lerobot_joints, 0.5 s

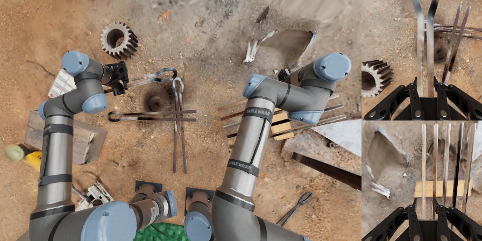R joints -106 -122 -79 -70 90 52, 624 -476 158, 0 0 -100, -94 -35 0, 48. L joints -68 -109 -91 -69 90 98, 616 251 198, 0 0 -100, -97 -23 0, 47. Camera 464 -166 956, -1 16 -99, 6 -98 -16
{"right_j1.pos": -106.5, "right_j2.pos": -121.6, "right_j3.pos": -78.6, "right_j4.pos": -69.8, "right_j5.pos": 90.1, "right_j6.pos": 52.3, "right_grip.pos": 55, "left_j1.pos": -68.2, "left_j2.pos": -109.4, "left_j3.pos": -91.1, "left_j4.pos": -69.2, "left_j5.pos": 90.1, "left_j6.pos": 97.8, "left_grip.pos": 54}

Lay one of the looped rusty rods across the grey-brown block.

{"right_j1.pos": -106.5, "right_j2.pos": -121.6, "right_j3.pos": -78.6, "right_j4.pos": -69.8, "right_j5.pos": 90.1, "right_j6.pos": 52.3, "right_grip.pos": 55, "left_j1.pos": -47.8, "left_j2.pos": -115.2, "left_j3.pos": -83.2, "left_j4.pos": -71.7, "left_j5.pos": 89.8, "left_j6.pos": 93.2, "left_grip.pos": 9}
